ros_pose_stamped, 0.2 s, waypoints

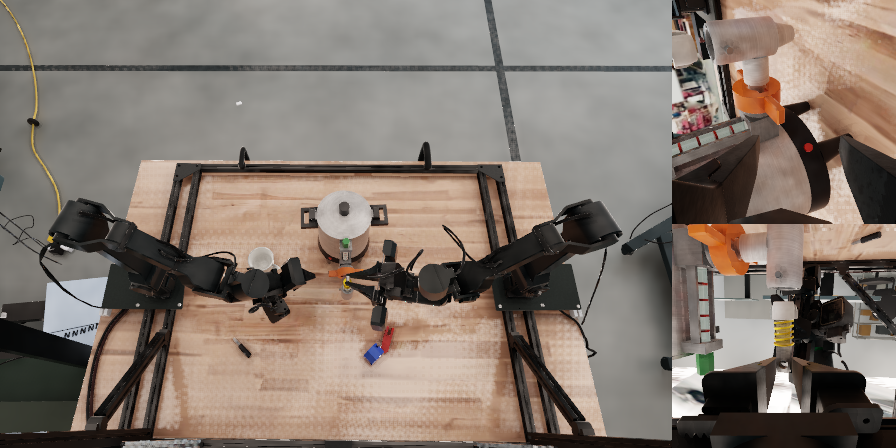R -39 -26 196, 20 96 -17, -98 20 -2, 14. L -10 78 117, 29 -81 -51, -2 53 -85, 42. Camera -313 0 1017, 45 1 -89, 0 -100 -1
right_pose: {position: {x: -0.0391, y: -0.0262, z: 0.1959}, orientation: {x: -0.490, y: 0.588, z: 0.400, w: 0.503}}
right_gripper: {position: 0.0137}
left_pose: {position: {x: -0.0097, y: 0.0776, z: 0.1171}, orientation: {x: -0.082, y: 0.865, z: -0.479, w: 0.123}}
left_gripper: {position: 0.0424}

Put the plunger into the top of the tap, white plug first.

right_pose: {position: {x: -0.0381, y: -0.0271, z: 0.1918}, orientation: {x: -0.480, y: 0.596, z: 0.405, w: 0.500}}
right_gripper: {position: 0.0000}
left_pose: {position: {x: -0.0097, y: 0.0776, z: 0.1171}, orientation: {x: -0.082, y: 0.866, z: -0.478, w: 0.123}}
left_gripper: {position: 0.0418}
